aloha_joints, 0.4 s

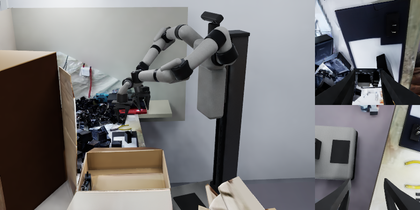R joints -40 80 -66 -120 16 4 -46, 319 -161 97, -4 57 -82, 100 7 -1, 45. L joints -60 9 -74 -82 -28 44 -78, 482 -27 110, 9 13 -99, -92 38 -3, 34. Camera 910 1701 831, -32 -88 -34, -94 34 0
[-1.049, 0.161, -1.296, -1.432, -0.486, 0.769, -1.362, 0.38, -0.699, 1.394, -1.143, -2.095, 0.277, 0.070, -0.804, 0.50]

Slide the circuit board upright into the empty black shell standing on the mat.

[-0.892, 0.380, -1.068, -1.694, -0.279, 0.970, -1.211, 0.26, -0.640, 1.223, -1.049, -1.944, 0.333, 0.002, -0.878, 0.51]
